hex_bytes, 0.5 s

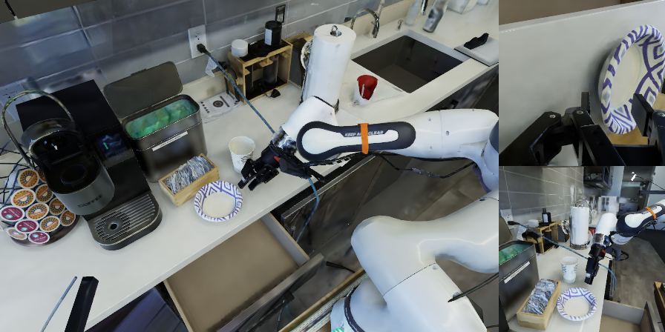R -9 761 542, -62 72 -31, -65 -69 -32, 45. Camera 1021, 0 77 63, 100 0 0

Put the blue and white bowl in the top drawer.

7FB82B99E7F47EF802A90
